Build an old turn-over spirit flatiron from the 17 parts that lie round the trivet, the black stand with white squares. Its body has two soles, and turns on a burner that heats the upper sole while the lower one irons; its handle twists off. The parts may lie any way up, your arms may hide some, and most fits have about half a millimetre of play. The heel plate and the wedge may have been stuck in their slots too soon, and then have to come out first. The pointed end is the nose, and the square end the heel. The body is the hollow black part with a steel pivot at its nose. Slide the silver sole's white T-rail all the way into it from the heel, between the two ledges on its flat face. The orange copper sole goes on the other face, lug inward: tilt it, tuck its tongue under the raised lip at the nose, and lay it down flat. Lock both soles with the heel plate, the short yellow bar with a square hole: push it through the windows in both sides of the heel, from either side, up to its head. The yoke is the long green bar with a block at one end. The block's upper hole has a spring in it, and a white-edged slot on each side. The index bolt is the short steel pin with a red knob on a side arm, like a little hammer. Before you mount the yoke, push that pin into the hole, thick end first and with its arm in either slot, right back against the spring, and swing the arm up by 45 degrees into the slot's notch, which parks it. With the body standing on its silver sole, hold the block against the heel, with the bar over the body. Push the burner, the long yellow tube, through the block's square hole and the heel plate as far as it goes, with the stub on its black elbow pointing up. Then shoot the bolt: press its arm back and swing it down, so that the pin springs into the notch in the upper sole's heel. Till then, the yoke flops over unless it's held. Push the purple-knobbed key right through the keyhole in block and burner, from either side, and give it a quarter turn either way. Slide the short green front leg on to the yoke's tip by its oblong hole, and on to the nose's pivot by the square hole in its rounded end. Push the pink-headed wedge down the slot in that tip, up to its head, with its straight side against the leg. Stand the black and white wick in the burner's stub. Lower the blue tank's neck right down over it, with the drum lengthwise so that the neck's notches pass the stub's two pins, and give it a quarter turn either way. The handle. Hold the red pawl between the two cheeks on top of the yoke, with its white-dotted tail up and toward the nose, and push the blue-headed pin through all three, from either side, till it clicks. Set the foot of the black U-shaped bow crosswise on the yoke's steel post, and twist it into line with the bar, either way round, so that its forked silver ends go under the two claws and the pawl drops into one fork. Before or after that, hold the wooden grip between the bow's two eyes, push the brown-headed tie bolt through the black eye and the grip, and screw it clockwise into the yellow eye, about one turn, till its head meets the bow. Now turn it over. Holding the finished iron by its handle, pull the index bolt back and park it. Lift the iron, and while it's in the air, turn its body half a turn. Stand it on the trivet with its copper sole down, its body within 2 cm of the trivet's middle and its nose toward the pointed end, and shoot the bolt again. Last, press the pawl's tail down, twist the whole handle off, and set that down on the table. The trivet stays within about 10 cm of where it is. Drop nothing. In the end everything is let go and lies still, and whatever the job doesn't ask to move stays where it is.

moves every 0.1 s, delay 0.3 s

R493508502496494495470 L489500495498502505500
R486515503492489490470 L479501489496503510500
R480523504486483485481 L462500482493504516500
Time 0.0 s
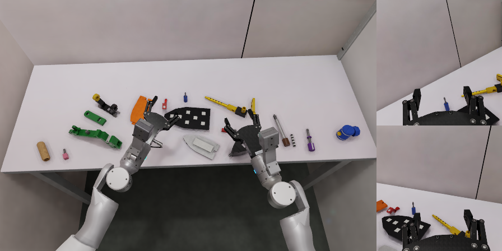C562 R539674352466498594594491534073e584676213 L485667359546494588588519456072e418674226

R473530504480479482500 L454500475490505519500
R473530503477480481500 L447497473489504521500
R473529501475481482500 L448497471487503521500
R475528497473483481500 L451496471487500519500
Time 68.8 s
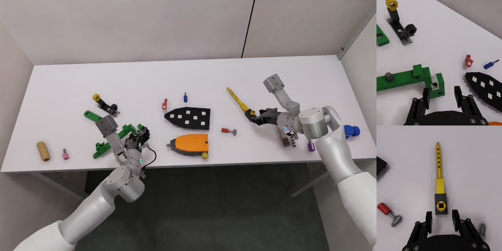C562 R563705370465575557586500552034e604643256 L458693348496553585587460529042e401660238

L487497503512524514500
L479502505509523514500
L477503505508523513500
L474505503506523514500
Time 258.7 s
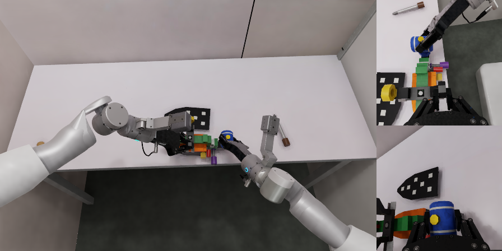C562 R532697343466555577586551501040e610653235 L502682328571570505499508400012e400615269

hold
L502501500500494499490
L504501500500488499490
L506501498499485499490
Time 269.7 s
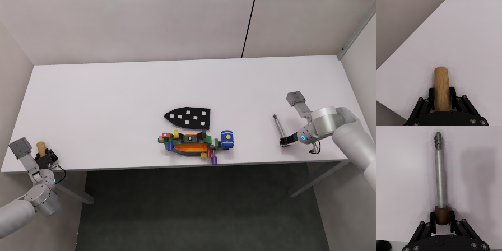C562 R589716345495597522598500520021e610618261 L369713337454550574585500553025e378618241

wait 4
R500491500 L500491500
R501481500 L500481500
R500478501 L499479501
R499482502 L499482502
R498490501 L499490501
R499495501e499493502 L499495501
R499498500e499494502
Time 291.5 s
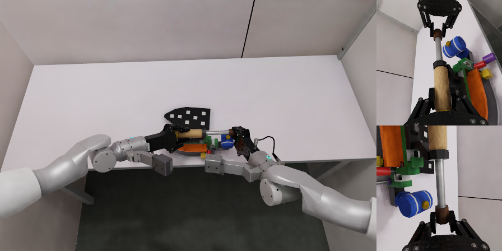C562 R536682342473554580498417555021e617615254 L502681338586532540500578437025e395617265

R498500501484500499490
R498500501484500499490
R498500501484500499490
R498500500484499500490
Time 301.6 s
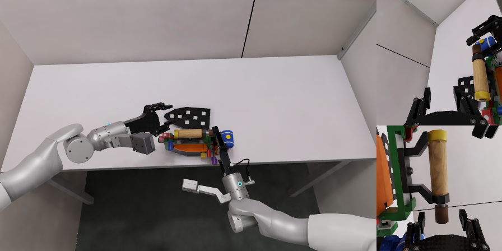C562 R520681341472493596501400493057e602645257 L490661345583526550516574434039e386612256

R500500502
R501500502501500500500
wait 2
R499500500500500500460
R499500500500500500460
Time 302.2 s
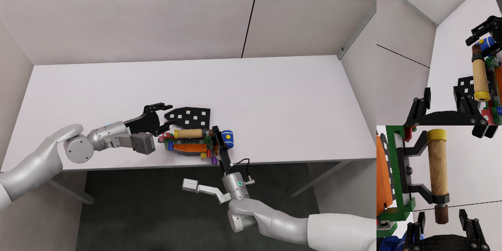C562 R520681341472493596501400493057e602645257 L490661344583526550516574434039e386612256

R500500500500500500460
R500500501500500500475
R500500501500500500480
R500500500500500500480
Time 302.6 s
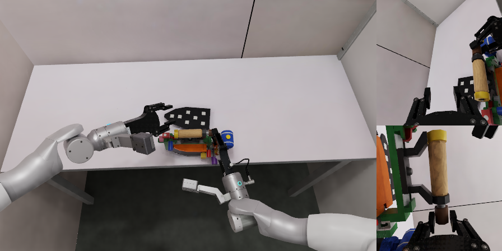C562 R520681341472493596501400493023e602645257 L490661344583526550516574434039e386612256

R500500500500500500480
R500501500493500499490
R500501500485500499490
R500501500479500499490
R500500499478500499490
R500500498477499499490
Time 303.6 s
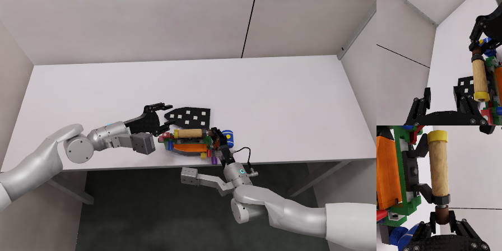C562 R519682342472531591500405532021e607631260 L490661344583526550516574434039e386612256

R500500499478500499490
R501500500477500499490
R501500500477500499490
R501500501478500499490
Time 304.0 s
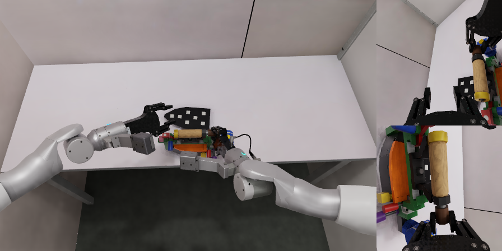C562 R519682342472560575499421562021e608620264 L490661344583526550516574434039e386612256

R501500501478500499490
R501500501477500499490
R501500501477500499490
R501500501479500498490
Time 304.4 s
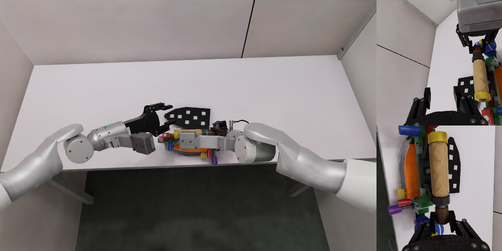C562 R519683341472582551498447585021e604611268 L490661344583526550516574434039e386612256

R501500501479500498490
R501500502483501499490
R501500503488501499490
R501500502495500499538
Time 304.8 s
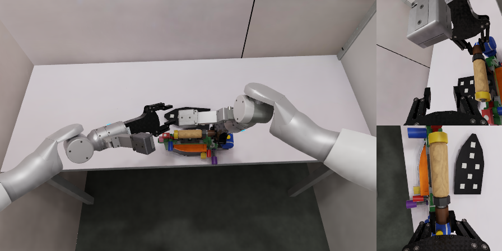C562 R519683340473594520497478597021e595605275 L490661344583526550516574434039e386612256

R501500502499500500538
R501500500500500500531
R501500500500501500511
hold
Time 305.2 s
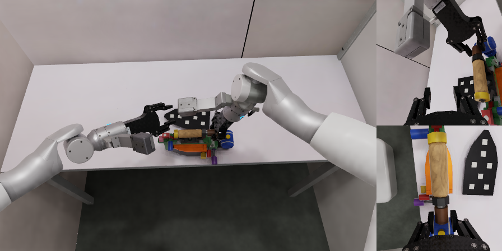C562 R519683341474596507497492600037e588603278 L490661344583526550516574434039e386612256

hold
hold
hold
hold
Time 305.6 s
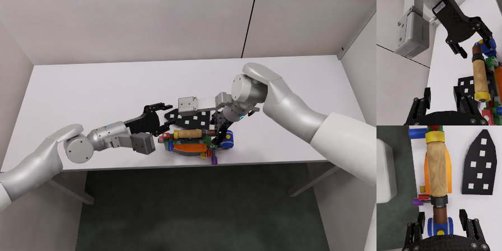C562 R519683341474596507498492600058e590603278 L490661344583526550516574434039e386612256

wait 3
R500499500508500500500
R500499500517499501500
R499500497527498501500
R499500497535499501500
R497501492537499502500
R497503491536499502500
R497505490536499501500
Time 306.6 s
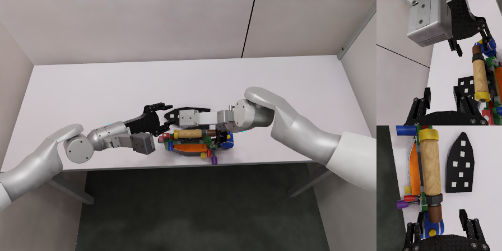C562 R520682344474588539499459591058e599607272 L490661344583526550516574434039e386612256

R498507491536499501500
R499511490534499501500
R501512491533500501500
R500513493528500500500e490546485
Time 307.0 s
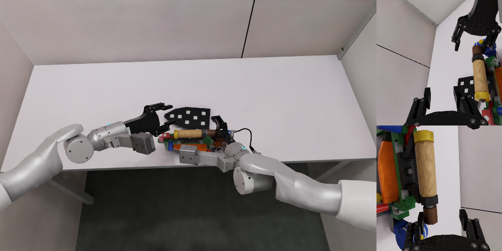C562 R519678344473550582499415552058e607621263 L490661344583526550516574434039e386612256

R500514495522500500500
R502509498516501501500
R501507499511501500500
R500504500505500500500
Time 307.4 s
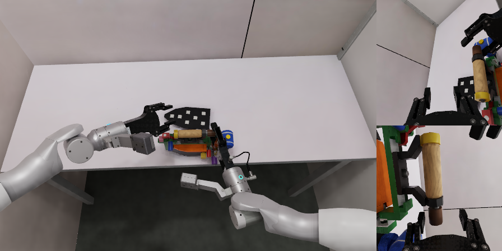C562 R519679342471505596500400506058e605639258 L490661344583526550516574434039e386612256

R500503500
hold
hold
hold
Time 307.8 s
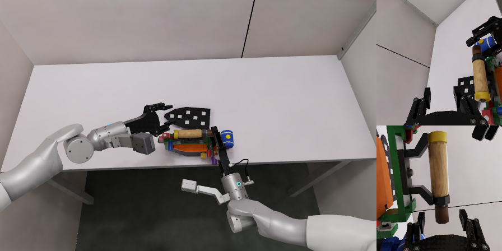C562 R519681341472493596501400492058e602646256 L490661344583526550516574434039e386612256

hold
R499500501
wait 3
R499500500501500500460
R500500500501500500460
R500500500500500500460
R500500500500500500475
R500500500500500500480
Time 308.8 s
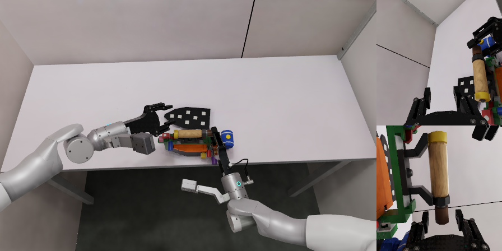C562 R519681341472492596501400492036e602646256 L490661344583526550516574434039e386612256

R500500500500500500480
R500500500500500500480
R500500500492500500490
R500501500484500499490
R499500499479500499490
R499500498478500499490
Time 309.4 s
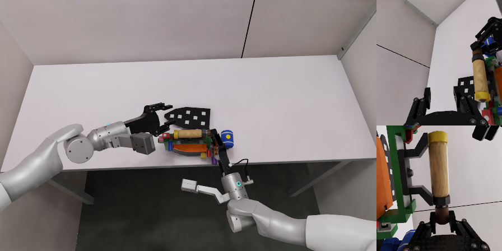C562 R519681342472494596501400494021e602645256 L490661344583526550516574434039e386612256

R500500498478500499490
R500500498477500500490
R500500499477500500490
R499500499478499499490
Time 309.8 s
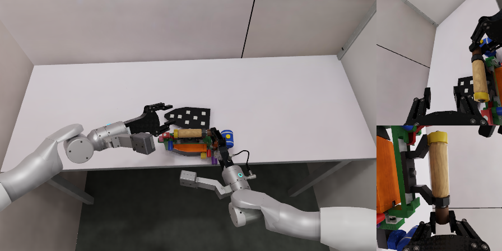C562 R519681342473523593500403524021e606636259 L490661344583527550516574434039e386612256

R500499499478499499490
R500499499477500499490
R500499500477500499490
R500499501478500499490
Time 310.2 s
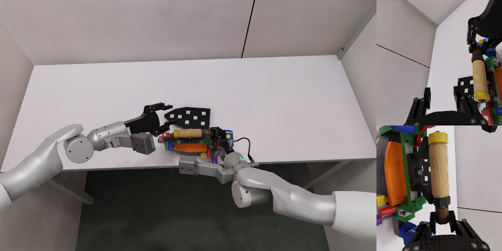C562 R519682342472553580499416555021e608624263 L490661344583527550516574434039e386612256

R500499501478500499490
R500499501478500499490
R500499501478500499490
R500499502478500499490
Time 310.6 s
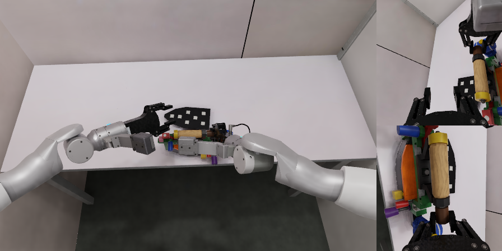C562 R519683341473577557498440580021e605614267 L490661344583527550516574434039e386612256

R500499502479500499490
R500500502479500499490
R500500503484501499490
R500499503489501499490
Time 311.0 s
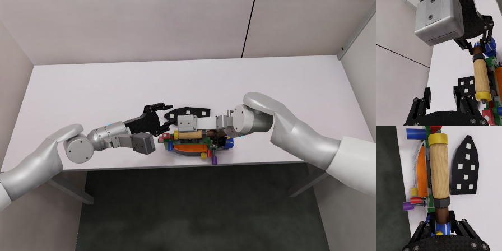C562 R518683340473592528498470596021e597607273 L490661344583527550516574434039e386612256

R500500501495500500538
R500500502499500500538
R500500500500500500531
R501500500500500500511
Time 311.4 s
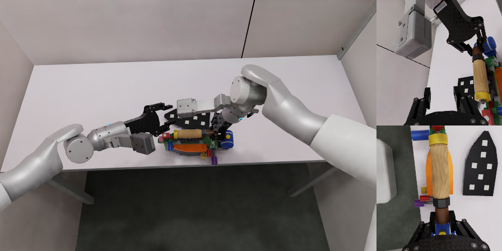C562 R518683340474596508498491600024e589604278 L490661344583527550516574434039e386612256

hold
hold
hold
hold
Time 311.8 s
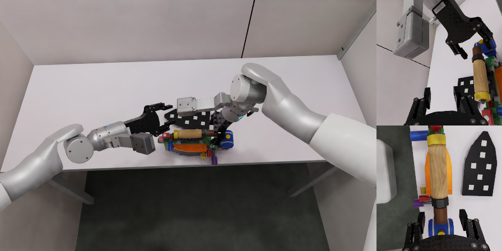C562 R518683341474596508498492600058e589604278 L490661344583527550516574434039e386612256

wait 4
R499500500508500500500
R499500500517500501500
R498500497527499501500
R499500497534499501500
R497501492536498502500
R497502492537499502500
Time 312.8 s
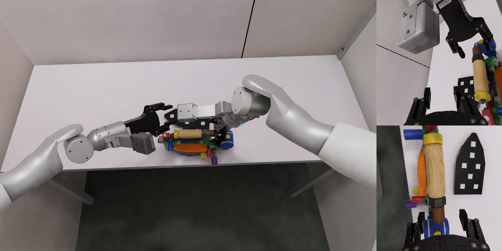C562 R519683343474593526499472596058e595606275 L490661344583527550516574434039e386612256

R497505491537499502500
R498507490536499501500
R500511490534500501500
R500511491533500501500
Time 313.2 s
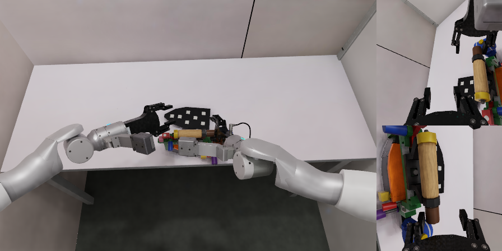C562 R518679344473562574499423564058e606618265 L490661344583527550516574434039e386612256

R501513494528500501500
R501513496522500500500e487539486
R501509498516501500500
R502507499511501500500
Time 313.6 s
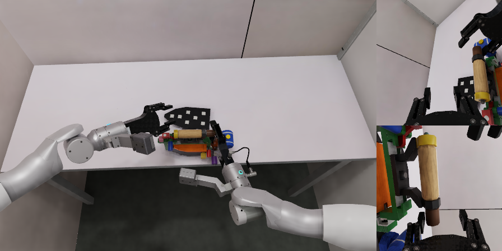C562 R518678342471514595500401515058e606636259 L490661344583527550516574434039e386612256

R501503500505501500500
R501503501
hold
hold
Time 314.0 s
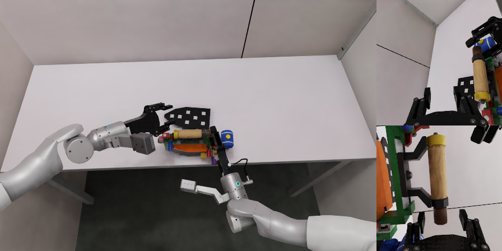C562 R518680341472493596500400493058e602646255 L490661344583527550516574434039e386612256

hold
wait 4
R500500500500500501460
R500500500500500501460
R500500500500500500460
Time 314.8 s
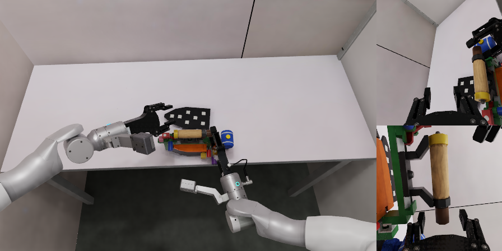C562 R518681341472493596500400492058e602647255 L490661344583527550516574434039e386612256

R500500500500500500475
R499500500500500500479
R499500500500500500479
R500500500500500500479
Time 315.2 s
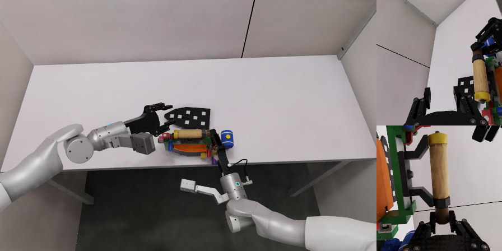C562 R518681341472492596501400492022e602647255 L490661344583527550516574434039e386612256

R500500500492500500490
R499501500484500499490
R499500499480499499490
R499500498478499500490
R499500498477499499490
R499500498477499499490
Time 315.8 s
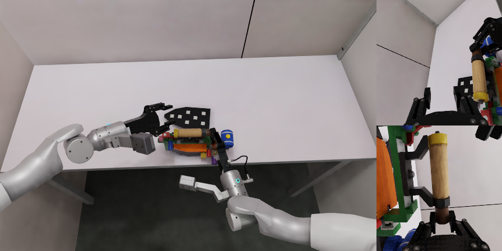C562 R518681342473507596500400507022e604643257 L490661344583527550516574434039e386612256

R499500498477500499490
R499500499477500499490
R499500499478499499490
R500500499478499500490
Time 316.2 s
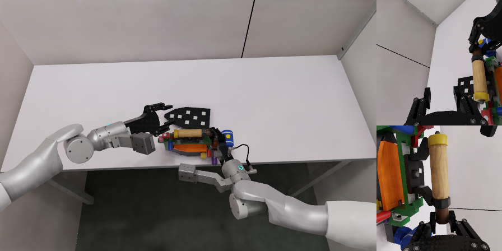C562 R518682342473539588500408540022e607631260 L490661344583527550516574434039e386612256

R500500499477500500490
R500499500477500499490
R500499500478500499490
R500499500478500499490
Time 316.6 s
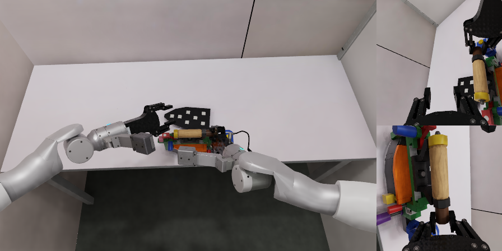C562 R518682341472566570500427569022e607621265 L490661344583527550516574434039e386612256

R500499501478499499490
R500499502478499499490
R500499502479500499490
R500499502479500499490
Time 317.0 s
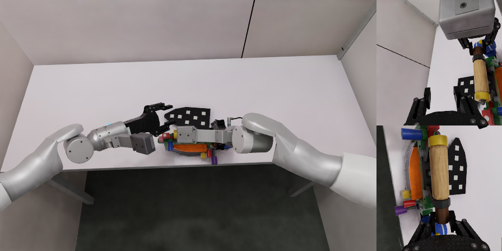C562 R518683340473586543499455589022e602612270 L490661344583527550516574434039e386612256

R500500502484500499490
R500500503489500499490
R500500501494500499538
R500500501499500499537
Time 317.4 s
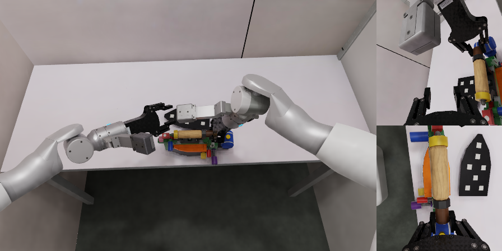C562 R518683340473595514498485599022e593606276 L490661344583527550516574434039e386612256

R501500500500500500530
R501500500500500500511
hold
hold
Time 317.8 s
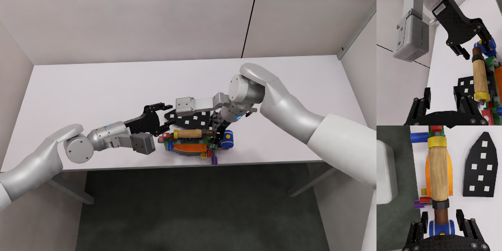C562 R517683341474596507498492600052e588605279 L490661344583527550516574434039e386612256

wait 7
R500499500509500500500
R500499501517500501500
R498499497527499501500
R498500497535499501500
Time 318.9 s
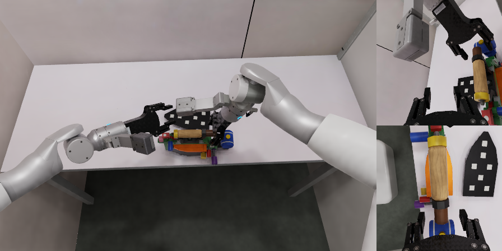C562 R518683341474596510499489599058e590605278 L490661344583527550516574434039e386612256

R496501491536498502500
R497503491536499502500
R498505491537499501500
R498507490536499501500
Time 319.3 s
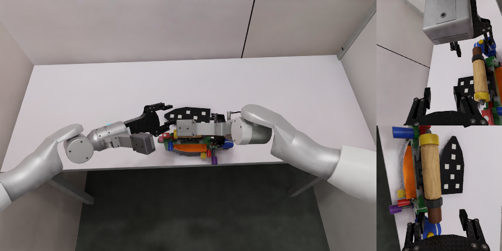C562 R518681344474582552499446584058e602612270 L490661344583527550516574434039e386612256

R499511490534499501500
R500511492533500501500
R501513494527501501500
R501513495522501500500
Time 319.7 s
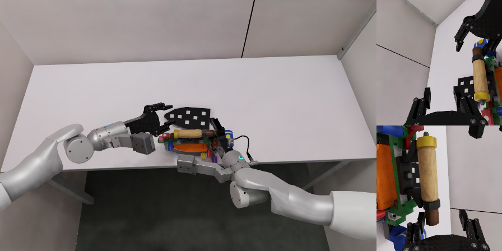C562 R517678343472538588499408539058e607629262 L490661344583527550516574434039e386612256

R501508498516500500500
R501507499511500500500e492520491
R501504500506501500500e495513493
R501505500
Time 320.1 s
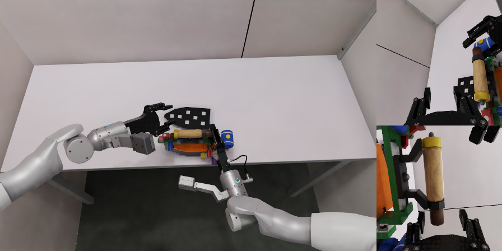C562 R517679341472500596501400500058e603644257 L490661344583527550516574434039e386612256

hold
hold
hold
hold
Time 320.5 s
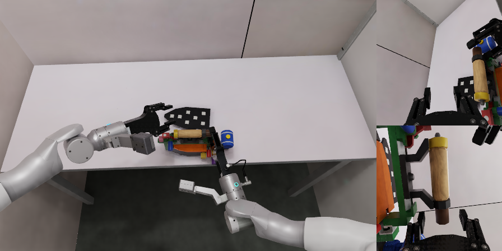C562 R517681341472492596501400492058e601648255 L490661344583527550516574434039e386612256

hold
hold
R500499500
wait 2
R500499500499501500460
R500500500499501500460
R499499500500500500460
R499500500500499500474
R499500500500499500479
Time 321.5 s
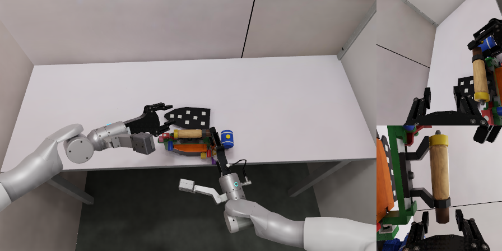C562 R518681341474493596500400493036e601648255 L490661344583527550516574434039e386612256

R499500500500500500479
R499500499500500500479
R499500499495500500490
R499500500489499500490
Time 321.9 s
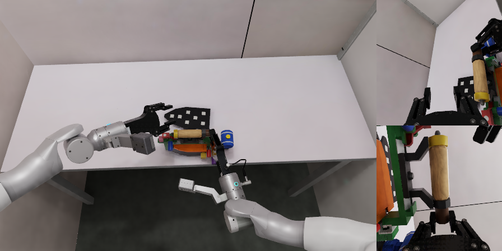C562 R518681341473493596500400493022e601648255 L490661344583527550516574434039e386612256

R499500500486499500490
R499500498486499500490
R499500498489499500490
R499499499492500500490
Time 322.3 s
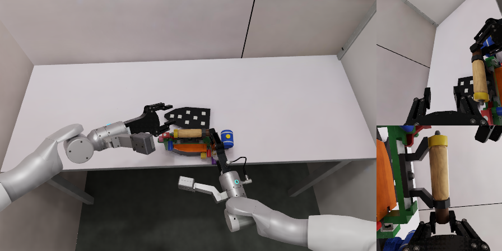C562 R518681342473503596500400503022e603645256 L490661344583527550516574434039e386612256

R499499499496500500537
R499499499499499500537
R499500500500499500531
R500500500500500500511
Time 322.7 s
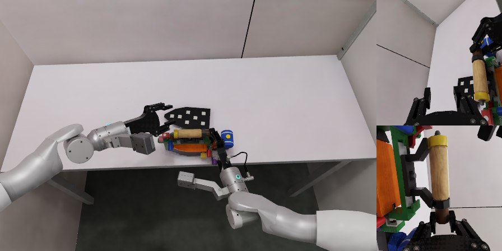C562 R518681341473517595501402518024e605640257 L490661344583527550516574434039e386612256

hold
hold
hold
hold
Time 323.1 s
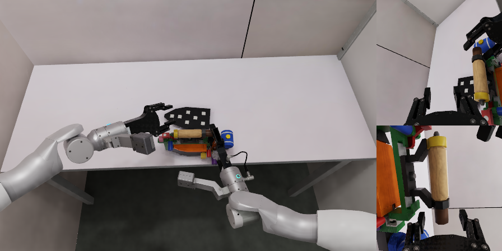C562 R518681341473517595501402518058e605640257 L490661344583527550516574434039e386612256

R502499491
R505497482
R505497481
R504499484
R502500491
R501501496
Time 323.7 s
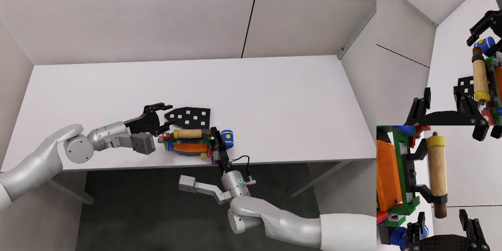C562 R519680337473517595501402518058e607640256 L490661344583527550516574434039e386612256

hold
hold
L505506491498500501500
L509512482496500503500
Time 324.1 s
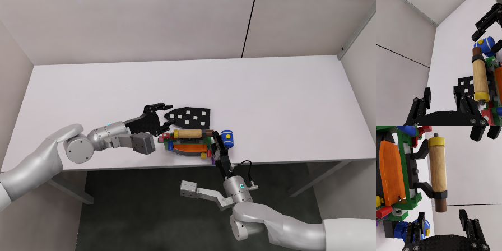C562 R519680334473517595501402518058e608640254 L490661344583527550516574434039e386612256

L516521472495500506500
L519526468495499508500
L520526476499499511500
L518525488503499514500
L513516498505499511500
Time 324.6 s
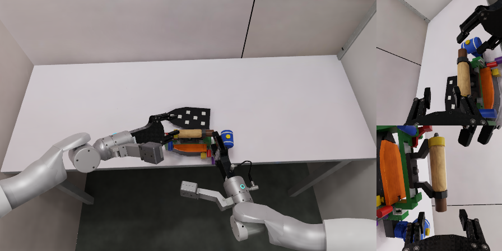C562 R519680334473517595501402518058e608640254 L494668337580535550512571431039e386612255

L510509502505499508500
L505504502503499504500
L503500499
hold
